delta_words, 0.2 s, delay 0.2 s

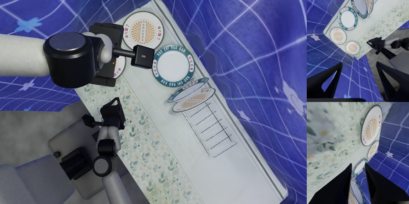R -136 898 40, 9 71 70, -15 -68 71, 33. L -108 575 131, 1 100 1, -15 1 -99, 89. Camera 996, 0 100 5, 100 0 0

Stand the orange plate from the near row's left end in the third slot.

R left 21 down 8 away 12 tipaway 4 cw 1 tipleft 2 open 1 L right 1 up 2 near 2
